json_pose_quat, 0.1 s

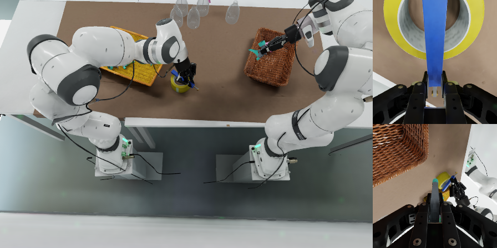R 418 -333 190, -23 79 -57, -78 20 59, 16. L 288 13 81, -27 -34 -90, 79 -62 -1, 20. Camera -278 19 1054, 33 1 -94, 3 -100 0
{"right": {"position": [0.418, -0.333, 0.190], "rotation": [0.110, -0.443, 0.768, 0.449], "gripper": 0.016}, "left": {"position": [0.288, 0.013, 0.081], "rotation": [0.094, 0.876, 0.427, -0.202], "gripper": 0.020}}

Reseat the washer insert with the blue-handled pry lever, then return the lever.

{"right": {"position": [0.407, -0.386, 0.166], "rotation": [0.012, -0.367, 0.852, 0.372], "gripper": 0.000}, "left": {"position": [0.289, 0.017, 0.075], "rotation": [0.100, 0.881, 0.421, -0.189], "gripper": 0.004}}
